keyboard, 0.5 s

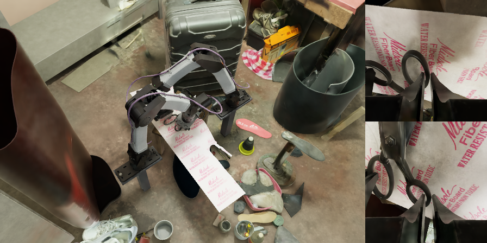R -7 1254 731, -8 95 29, 79 24 -57, 10. L -73 1256 795, 1 99 -13, -61 11 79, 8. Camera 1566, 0 85 52, 100 0 0

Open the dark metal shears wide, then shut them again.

R> a1 f2 w3 k1 q2 j3 x10 L> d11 f4 s17 k1 q13 l1 x8
